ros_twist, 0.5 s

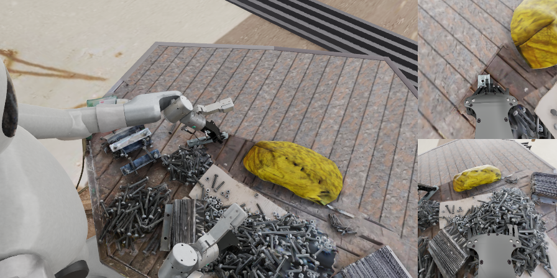R 460 -222 157, 79 16 -60, 18 -98 -2, 69. L 647 172 23, 60 -14 -79, -23 -97 0, 3. Camera 207 -495 1084, 30 51 -80, 87 -50 0

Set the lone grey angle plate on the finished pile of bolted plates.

right_twist: {linear: {x: 0.000, y: 0.000, z: 0.000}, angular: {x: 0.00, y: 0.00, z: 0.00}}
right_gripper: {position: 0.069}
left_twist: {linear: {x: -0.001, y: -0.001, z: 0.073}, angular: {x: 0.00, y: 0.00, z: 0.00}}
left_gripper: {position: 0.000}
